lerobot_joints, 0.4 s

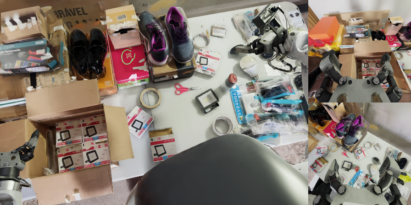R joints -84 -39 122 -105 -20 -25 72, 455 -446 341, 74 32 -59, 38 -93 -2, 120. L joints 84 -84 -124 -128 51 -33 -64, 453 353 370, 93 -24 -28, -26 -97 -3, 120. Camera 184 26 1061, 25 -12 -96, -42 -91 0
{"right_j1.pos": -84.3, "right_j2.pos": -38.8, "right_j3.pos": 121.7, "right_j4.pos": -105.3, "right_j5.pos": -20.1, "right_j6.pos": -24.6, "right_j7.pos": 72.0, "right_grip.pos": 100, "left_j1.pos": 83.9, "left_j2.pos": -83.6, "left_j3.pos": -123.8, "left_j4.pos": -127.7, "left_j5.pos": 51.1, "left_j6.pos": -32.9, "left_j7.pos": -63.8, "left_grip.pos": 100}

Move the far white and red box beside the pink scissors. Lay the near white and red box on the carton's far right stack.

{"right_j1.pos": -84.9, "right_j2.pos": -37.3, "right_j3.pos": 119.8, "right_j4.pos": -105.5, "right_j5.pos": -21.1, "right_j6.pos": -20.6, "right_j7.pos": 70.1, "right_grip.pos": 100, "left_j1.pos": 86.2, "left_j2.pos": -78.6, "left_j3.pos": -119.8, "left_j4.pos": -127.6, "left_j5.pos": 47.2, "left_j6.pos": -42.9, "left_j7.pos": -64.8, "left_grip.pos": 100}
